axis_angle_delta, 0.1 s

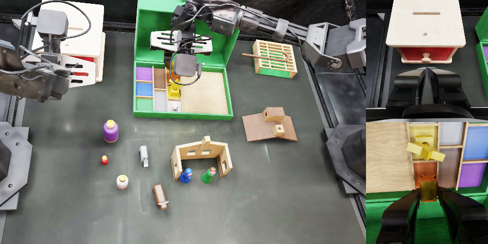R 263 35 48, 2 2 -100, 3 100 2, 23. L 187 301 114, 71 -3 -71, -3 -100 1, 0. Camera -260 191 700, 46 -21 -86, -10 -98 19

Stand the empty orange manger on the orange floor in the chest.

right position: -0.2 -0.3 -1.9; rotation: -0.87 0.43 0.24 1.2; gripper: 1.1
left position: 0.0 0.0 0.0; rotation: -0.68 -0.39 0.63 0.1
